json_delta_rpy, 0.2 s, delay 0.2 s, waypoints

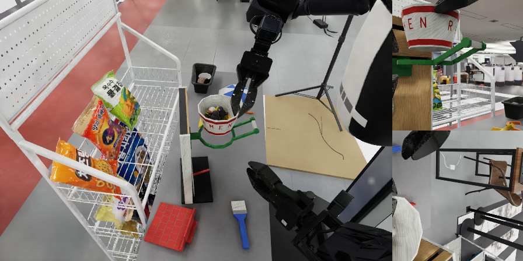R 388 90 330, 25 81 -54, 97 -18 18, 5. L 342 194 233, 66 -75 1, 1 -1 -100, 29. Camera 433 588 763, 9 -69 -71, -99 -13 -1

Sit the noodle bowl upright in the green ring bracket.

{"right": {"position": {"x": -0.9, "y": 11.3, "z": -2.5}, "rotation": {"roll": -0.1, "pitch": 0.1, "yaw": 0.5}, "grip": 0.00}, "left": {"position": {"x": 0.2, "y": -0.2, "z": 0.4}, "rotation": {"roll": 0.3, "pitch": -0.1, "yaw": 0.0}, "grip": 0.32}}
